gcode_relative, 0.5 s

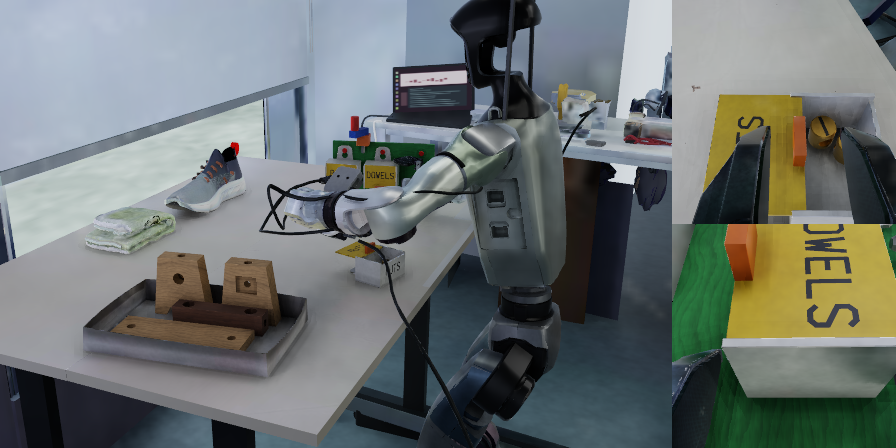R 343 -331 72, 98 -21 -3, 3 -1 100, 67. L 224 95 94, -17 -86 -48, -98 19 1, 24. Camera -339 1240 549, 45 -83 -33, -88 -47 0

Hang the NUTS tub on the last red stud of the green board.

T1 G91 G1 X-40.3 Y22.4 Z0.2 A2.1 B2.4 C1.5 S67.6
T2 G91 G1 X0.0 Y0.0 Z0.0 A0.0 B0.0 C0.0 S23.9
